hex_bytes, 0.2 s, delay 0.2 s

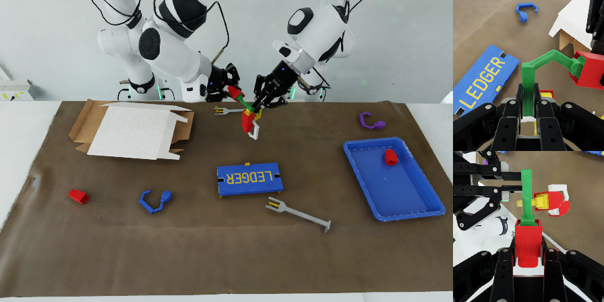R 39 598 662, 61 71 35, -63 70 -34, 32. L 109 620 611, -60 74 -31, -57 -12 81, 14. Camera 876, 2 82 58, 100 -2 0

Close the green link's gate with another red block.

7F180082B7F99137FAFFF7B382D80A7EE80968DFF7
